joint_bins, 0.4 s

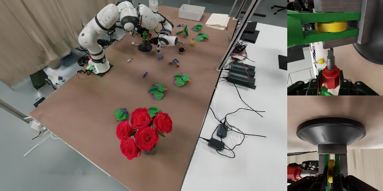R joints 23 54 25 -90 33 92 40, 216 -25 90, -93 14 -33, -15 -99 0, 12. L joints -139 38 45 -129 45 123 -45, 194 73 96, 89 19 -42, -44 4 -90, 33. Camera 859 -1159 866, -32 51 -80, 86 50 -3

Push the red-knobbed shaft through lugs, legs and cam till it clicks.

128 128 128 128 128 128 128 1 129 130 127 131 127 127 130 0
